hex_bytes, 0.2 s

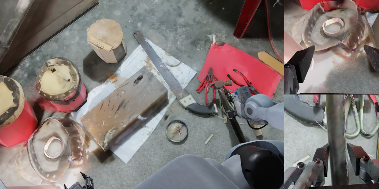R 395 1331 370, -6 98 19, 94 -1 33, 30. L -271 1255 80, -51 60 61, 77 0 64, 74. Camera 1452, 0 95 33, 100 0 0

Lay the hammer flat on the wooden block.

8606B87727E680081DFFF800800800800800800431
